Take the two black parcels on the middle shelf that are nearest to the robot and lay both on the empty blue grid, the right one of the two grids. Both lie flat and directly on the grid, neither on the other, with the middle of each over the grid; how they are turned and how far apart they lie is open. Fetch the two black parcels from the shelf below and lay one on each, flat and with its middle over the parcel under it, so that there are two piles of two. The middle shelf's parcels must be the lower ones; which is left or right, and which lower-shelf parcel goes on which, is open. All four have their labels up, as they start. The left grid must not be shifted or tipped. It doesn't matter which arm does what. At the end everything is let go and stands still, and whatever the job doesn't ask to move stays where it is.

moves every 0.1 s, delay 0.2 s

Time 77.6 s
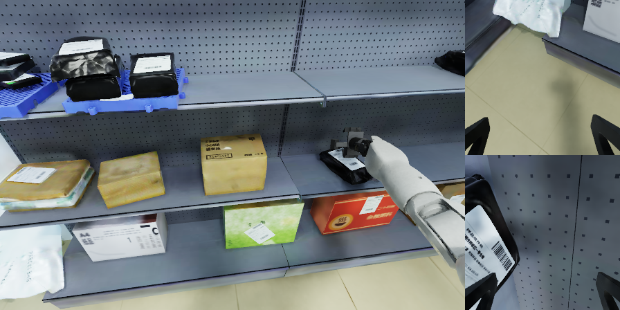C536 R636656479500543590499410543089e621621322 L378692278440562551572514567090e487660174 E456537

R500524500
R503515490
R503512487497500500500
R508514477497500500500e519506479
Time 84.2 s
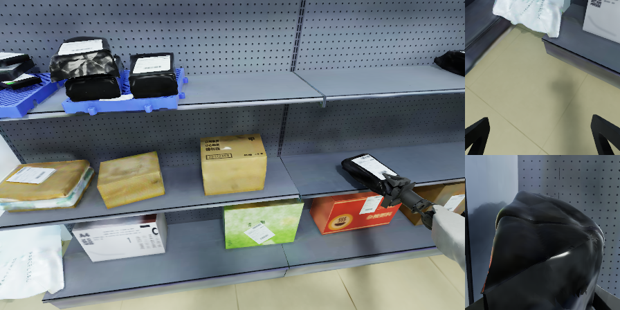C536 R654663422463501593499400501052e644631272 L378692278440562551572514567090e487660174 E456537

R500496501
R500496501
R500496501
R500497501
R500497501
R500497500
R500498500
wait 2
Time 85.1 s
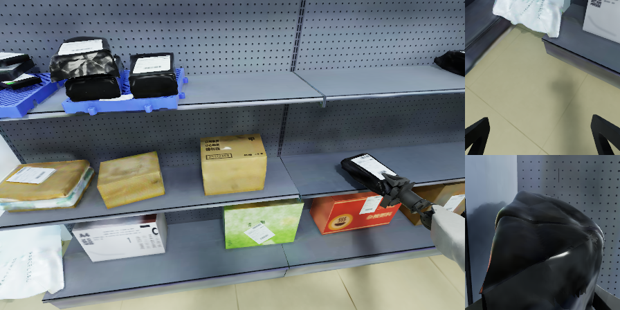C536 R654662422463501593499400500052e644631271 L378692278440562551572514567090e487660174 E456537

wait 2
R494497488
R487495476
R478494457
R475500444
R471499435
R469497433
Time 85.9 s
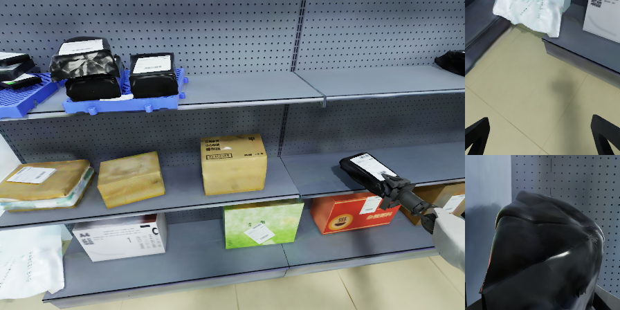C536 R645657410462499593499400499052e644632256 L378692278440562551572514567090e487660174 E456537

R463491437
R458487440499498500490e474506436
R451482449499496500490e467509445
R443478454500496501490e464510451
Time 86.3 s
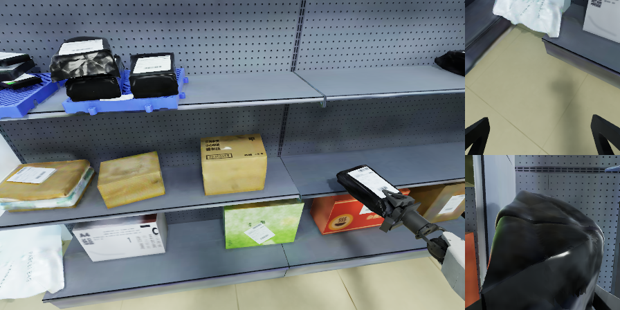C536 R632654387462500593499400500052e640633232 L378692278440562551572514567090e487660174 E456537

R433470462500495501490e466508460
R432469471500494501490
R434468480501494501490
R437469485500494500490e477509490
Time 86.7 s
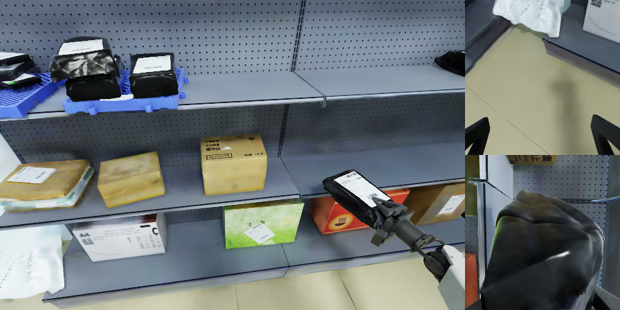C536 R608645373456501590499400501052e629636217 L378692278440562551572514567090e487660174 E456537

R438468486500494500490e476510493
R436466486501494502490
R434468486500494501490
R437467486501494500490
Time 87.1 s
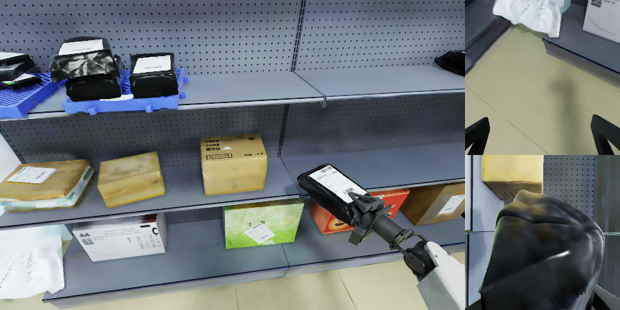C536 R583633368449501586500400501052e622639214 L378692278440562551572514567090e487660174 E456537

R437466486501494500490
R436467486501493500490
R436465487501493501490
R437464488501494501490
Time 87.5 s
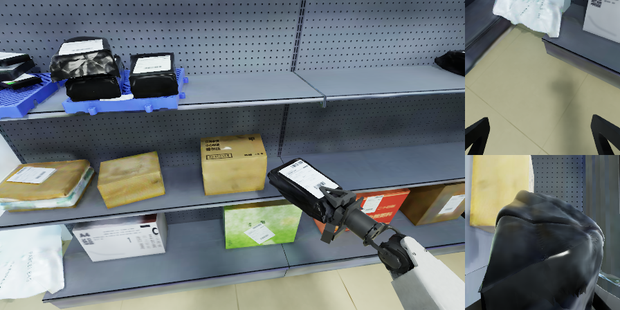C536 R561623364443502582499400501052e618642216 L378692278440562551572514567090e487660174 E456537

R437464487501494500490e493513530
R437463487502493500490e492514536
R437463487502493500490
R438462488502494501490
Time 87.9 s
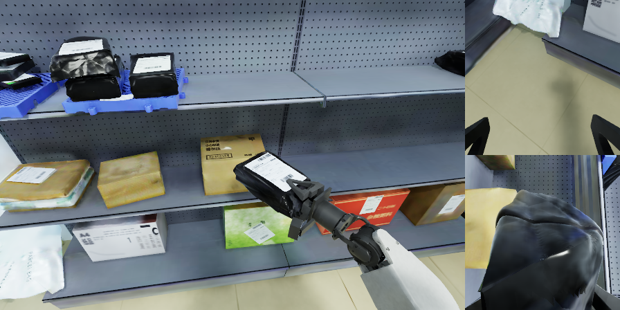C536 R535612359436502577499400502052e613648225 L378692278440562551572514567090e487660174 E456537

R439458488502494501490
R442454489502495501490
R444447490502496501490e457515562
R443441489501497501490e447513569
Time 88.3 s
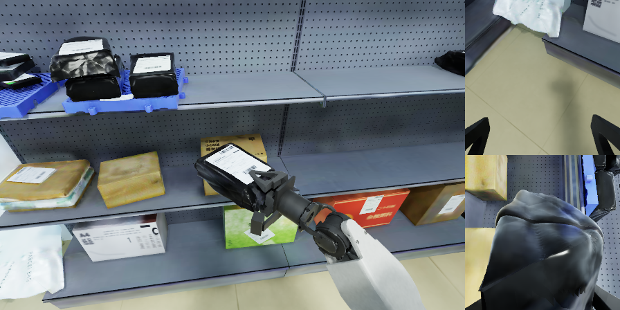C536 R511599354430502571499400502052e604655240 L378692278440562551572514567090e487660174 E456537

R443431489502498501490e435509578
R442421489e420503587
R442409489e405494597
R441398488e389483606
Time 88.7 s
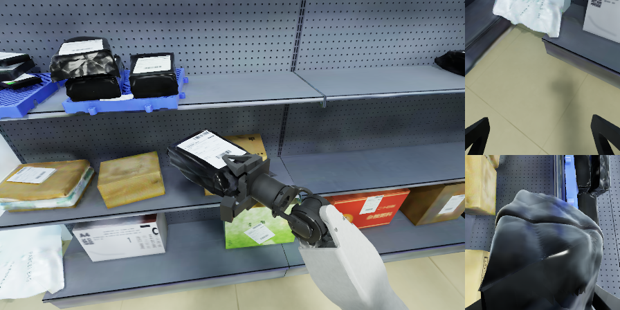C536 R495585352428502569499400502052e589659259 L378692278440562551572514567090e487660174 E456537

R438385487502501501490e374469615
R435374486e360453621
R434369486501502501490e353440621
R433362484e348426620
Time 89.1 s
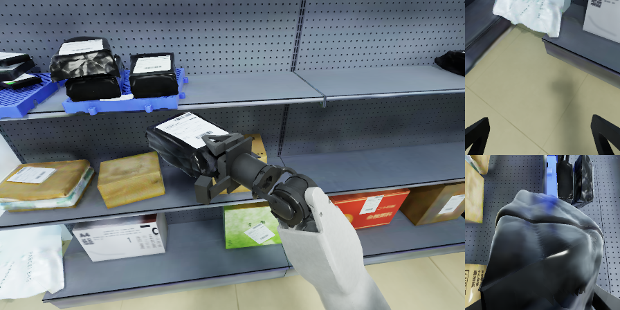C536 R486571351427501569499400501052e574658275 L378692278440562551572514567090e487660174 E456537

R436366483e355421612
R439369482501502501490e361417603 Le500498500
R447380482e378421590 Le501497500
R455393482e394427577
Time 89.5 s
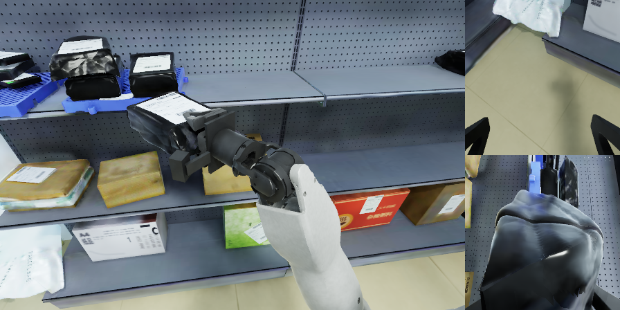C536 R474555352428502569499400501052e554651289 L375690279440562551572514568090e484657174 E456537

R463407483e411435565
R470422484e427443552
R477436486e443453540
R484451488e458463529
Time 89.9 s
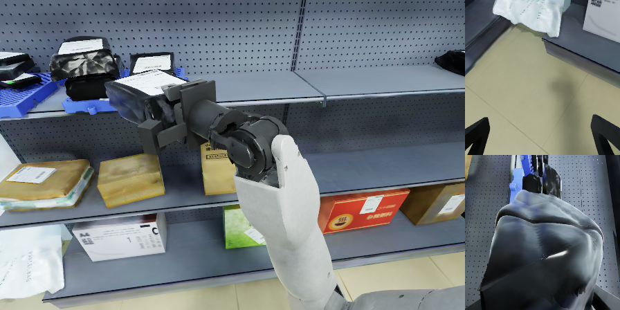C536 R466541351428502570499400501052e539642301 L375690279440562551572514568090e484657174 E456537

R490466492e473475518
R496482496
R499497499
R499502500
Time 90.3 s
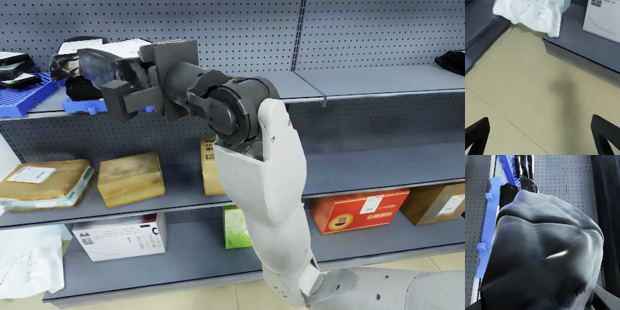C536 R462528347428499570501400499052e528634309 L375690279440562551572514568090e484657174 E456537

hold
hold
hold
hold
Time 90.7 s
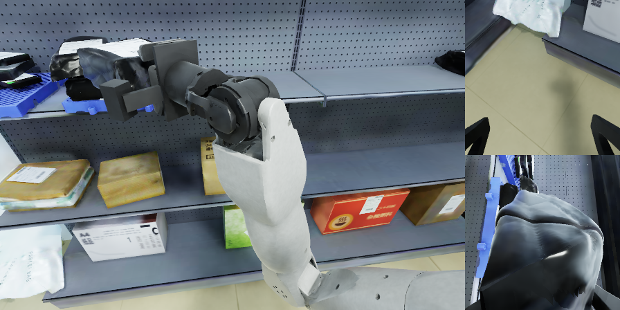C536 R463529348428500570500400500052e528634309 L375689279440562551572514568090e484657174 E456537

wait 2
R495500514500505500490
R491500528500509500490
R486501545501513500490
R484500555501516500490
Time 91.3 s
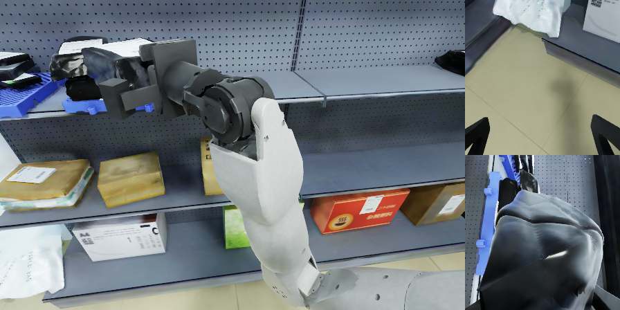C536 R461530353433500575500400500052e527633310 L375689279440562551572514568090e484657174 E456537

R482501561500518500490
R481500563500518500490
R482499560501518500490
R482499556501517500490
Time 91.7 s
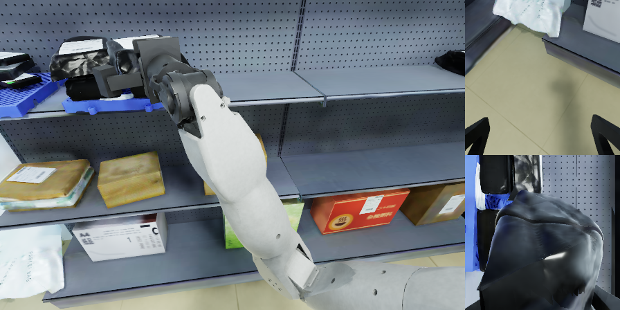C536 R455531377454500589500400500052e524629312 L375689279440562551572514568090e484657174 E456537

R485503542501512500490
R489506530500508500490
R495511515501505500490
R497516508e509505499
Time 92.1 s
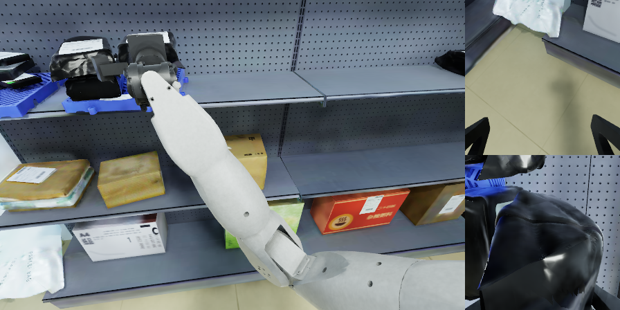C536 R449534395472499596500400499052e520624315 L375689279440562551572514568090e484657174 E456537

R499519503e512509497
R501522502
R502513502500500499540
R501507501498500499540
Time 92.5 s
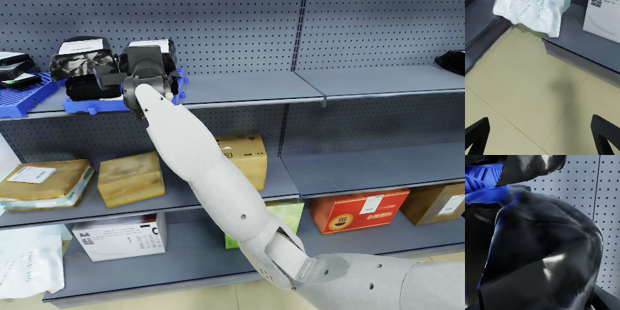C536 R448540397473497596500400497051e521626314 L375689279440562551572514568090e484657174 E456537

R501504501498500500533
R501500501499500500513
hold
hold
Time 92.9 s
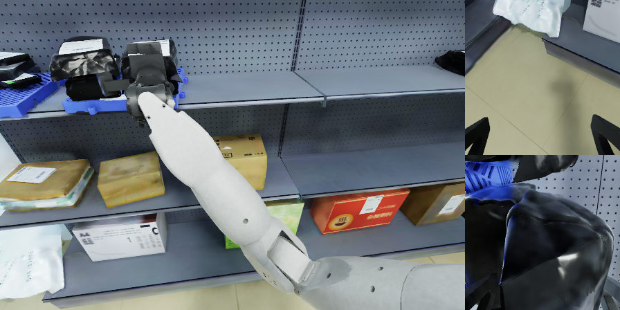C536 R448541397473498596500400498089e522628313 L375689279440562551572514568090e484657174 E456537

hold
hold
R503500487
R507499473499498500500
R508491466500497500500
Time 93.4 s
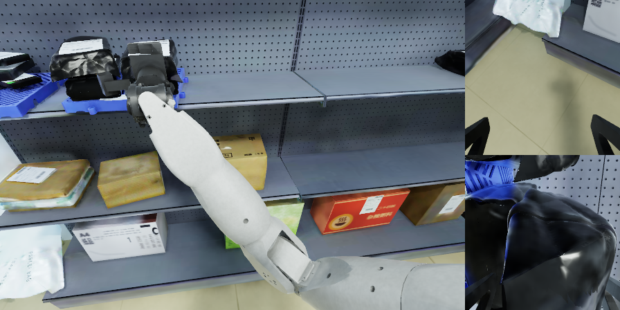C536 R449542397473499596500400499089e522628313 L375689279440562551572514568090e484657174 E456537

R506487466499497499500
R502475483
R499462498
R496470514
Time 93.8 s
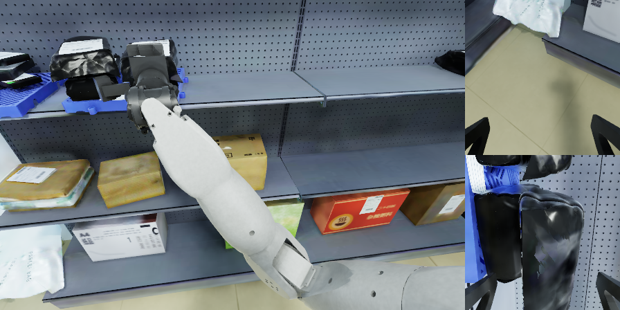C536 R451539385470502595499400502089e522628312 L375689279440562551572514568090e484657174 E456537

R495483524
R492497529
R491502530
R493499529
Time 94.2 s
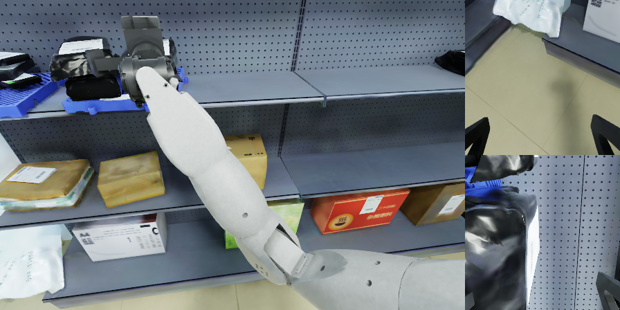C536 R449531392470501595500400501089e518622316 L375689279440562551572514568090e484657174 E456537

R494497529
R494497527
R494498525
R496498515
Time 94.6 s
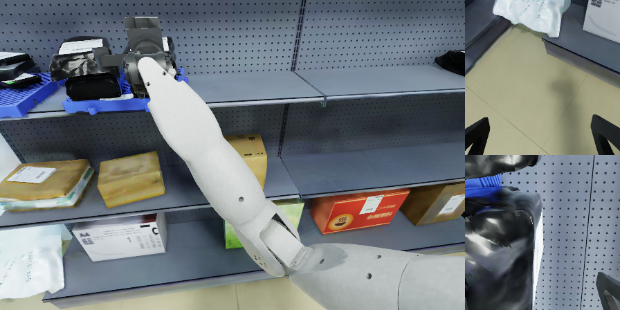C536 R447531404470501595500400501089e517619319 L375689279440562551572514568090e484657174 E456537

R498498505
R499498500
R499498499
hold
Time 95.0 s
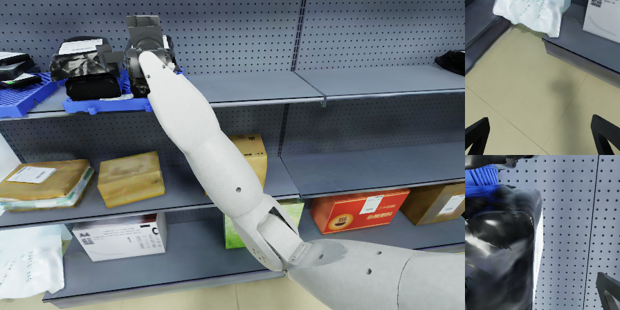C536 R446531408470501596500400501089e517618320 L375689279440562551572514568090e484657174 E456537

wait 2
R505498488
R509499475
R517499458
R520502448
R537505455
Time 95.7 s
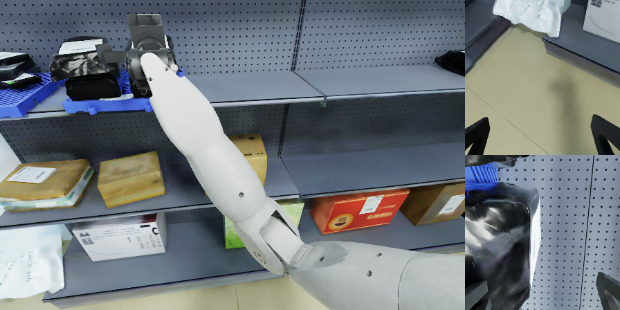C536 R450531399471501596499400501089e519621319 L375689279440562551572514568090e484657174 E456537

R551508465
R563512482
R568513492
R561513495
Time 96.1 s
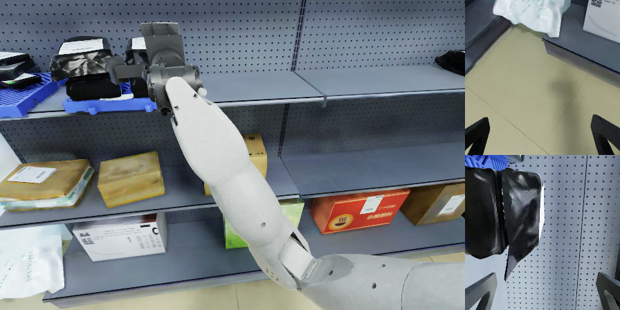C536 R464532384469500595500400500089e526628315 L375689279440562551572514568090e484657174 E456537

R553513494e545517498
R538510495e536512498
R528507496
R514503498
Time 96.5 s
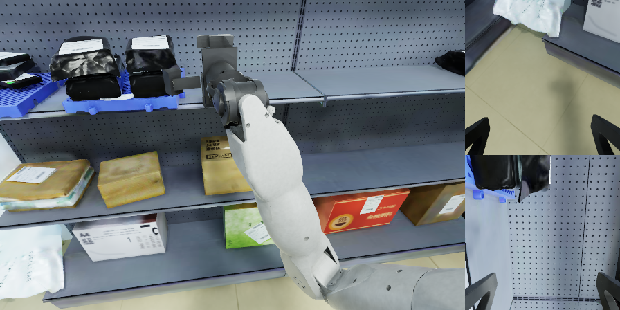C536 R487537382470500595500400500089e542636314 L375689279440562551572514568090e484657174 E456537

R503502499
hold
hold
hold
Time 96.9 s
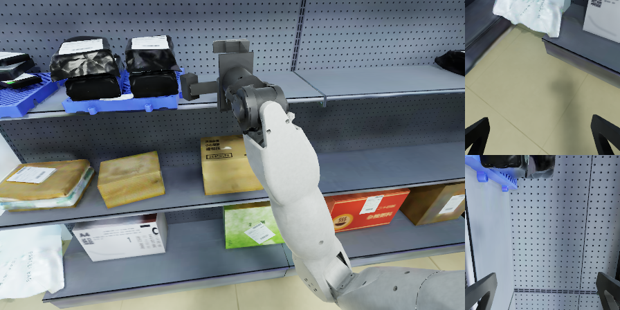C536 R493538382471500596499400500089e548638314 L375689279440562551572514568090e484657174 E456537

hold
hold
hold
hold
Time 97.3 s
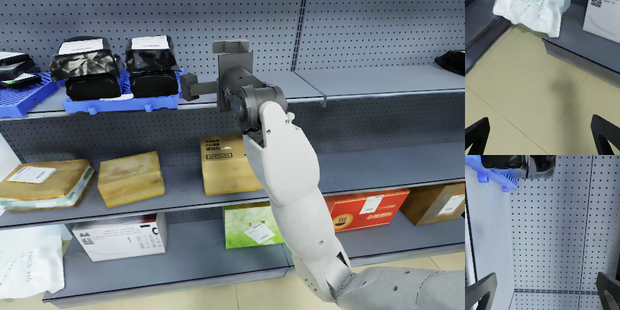C536 R493538382471501596499400500089e548638314 L375689279440562551572514568090e484657174 E456537

hold
hold
hold
hold
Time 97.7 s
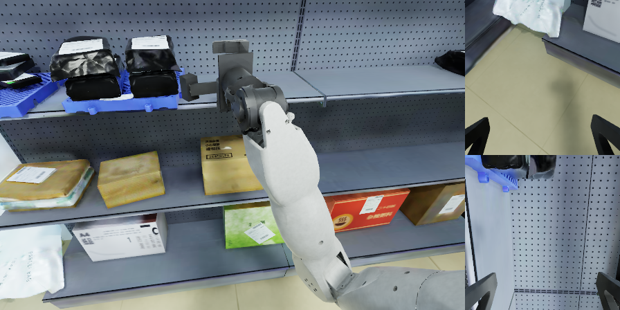C536 R493539382471501596499400500089e548638314 L375689279440562551572514568090e484657174 E456537

hold
hold
hold
hold
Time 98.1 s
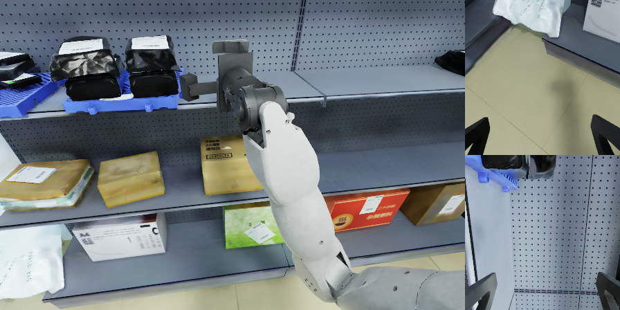C536 R493539382471501596499400500089e548638314 L375689279440562551572514568090e484657174 E456537

done
